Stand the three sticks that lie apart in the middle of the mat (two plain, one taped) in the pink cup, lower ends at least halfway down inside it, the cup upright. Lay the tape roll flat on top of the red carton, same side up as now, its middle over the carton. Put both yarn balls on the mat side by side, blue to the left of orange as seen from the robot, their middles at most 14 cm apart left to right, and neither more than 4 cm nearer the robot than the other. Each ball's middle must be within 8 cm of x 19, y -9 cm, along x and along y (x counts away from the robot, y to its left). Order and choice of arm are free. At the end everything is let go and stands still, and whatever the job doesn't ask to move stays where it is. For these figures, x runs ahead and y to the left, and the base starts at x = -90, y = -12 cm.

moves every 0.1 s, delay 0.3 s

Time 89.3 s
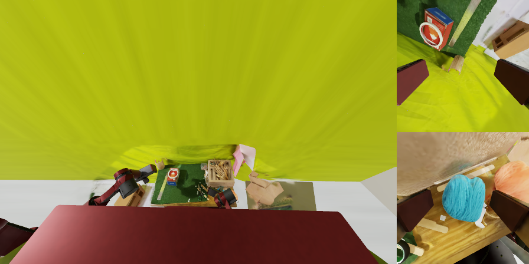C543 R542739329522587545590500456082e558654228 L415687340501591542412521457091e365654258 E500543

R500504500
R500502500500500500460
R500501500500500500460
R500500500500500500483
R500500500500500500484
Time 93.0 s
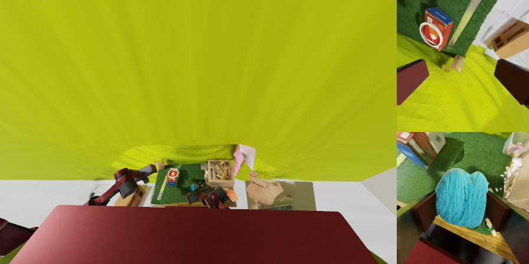C543 R489723329473582550592506539056e565657236 L415687340501591542412521457091e365654258 E500543

R472516511503496498490e480486531
R481514511503497498490e482486526
R488511512502497497490e485487522
R494507511502498498490e489490517
R496502507e494494509
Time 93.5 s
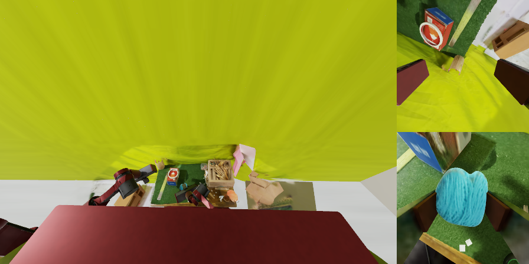C543 R470734334471581550589503546056e554651254 L415687340501591542412521457091e365654258 E500543

R499501502e497497504
hold
hold
hold
hold
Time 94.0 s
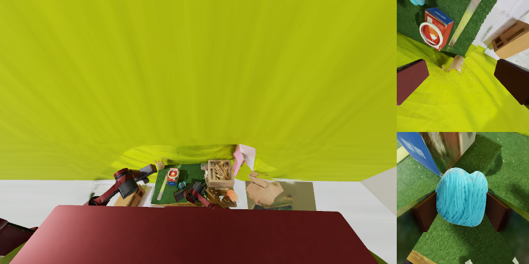C543 R468737337472581551587500549056e550647260 L415687340501591542412521457091e365654258 E500543

R500504500
R500508500
R500508500
R499505501
R499504500
R500503500
R500501500500500499518
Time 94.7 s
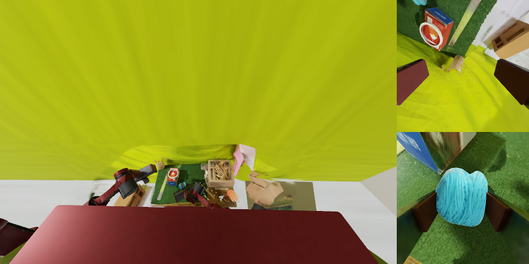C543 R467740337471581551588500548056e549646261 L415687340501591542412521457091e365654258 E500543

R500500500500500499518
R499500500500500500505
hold
hold
hold
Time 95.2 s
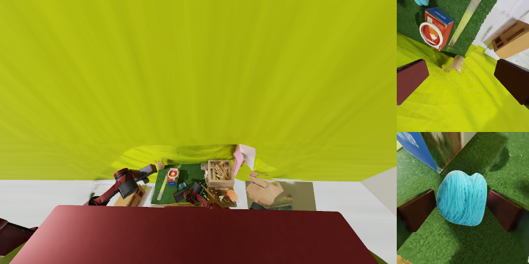C543 R467741337472581551587500548073e548646261 L415687340501591542412521457091e365654258 E500543

R501486500
R502473499
R516467495499501500500
R527462492498501499500
R537465488497502499506
R539467487498502499506
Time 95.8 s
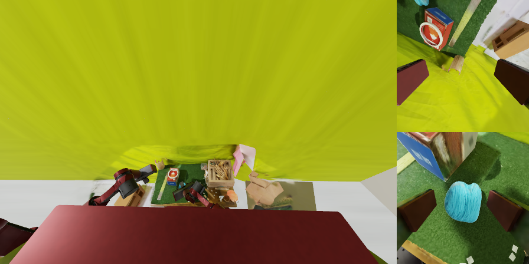C543 R467732337471581552587500549073e552648259 L415687340501591542412521457091e365654258 E500543

R539467488498501499500
R540468487497501499500
R540468488497501499500
R538469488497501498500
R528475492499501499505
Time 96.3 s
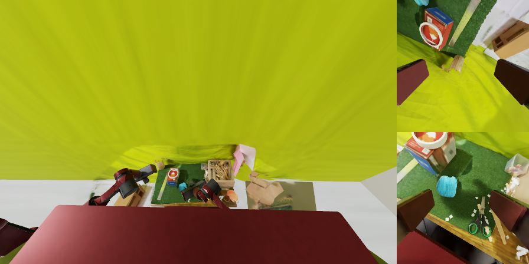C543 R487713331474584548588500547079e568657248 L415687340501591542412521457091e365654258 E500543

R520484494499501499505
R511493497
R502498500
hold
hold
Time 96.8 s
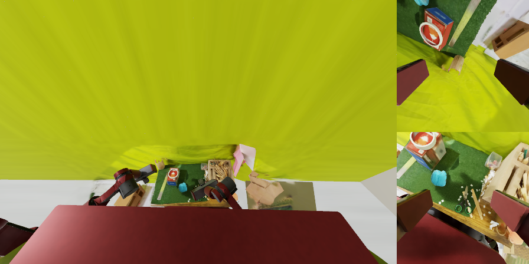C543 R502700326477586546589500545083e577659244 L415687340501591542412521457091e365654258 E500543

hold
R512510501499500500500e508502496
R543534502495500499500e527505486
R582558503492501498500e547506476
R612566501493503498500e562503469
R625559499495504497500e566498466
R614543497497504496500e556494471
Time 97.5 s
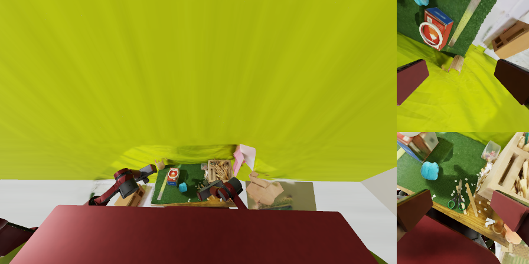C543 R515709326478588542589501546084e584660240 L415687340501591542412521457091e365654258 E500543

R578523499499504497500e536494482
R533508499e516497492
R505501499
hold
hold
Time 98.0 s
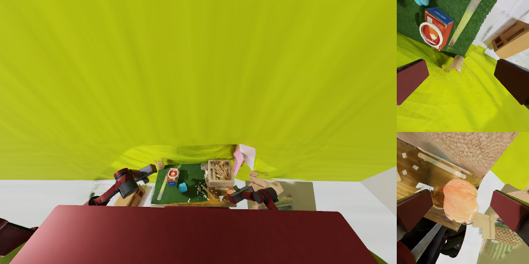C543 R566732325484592537592499540084e610660227 L415687340501591542412521457091e365654258 E500543

hold
R497501500
R493502499
R495505499
R499508500
R500509500
R499509500
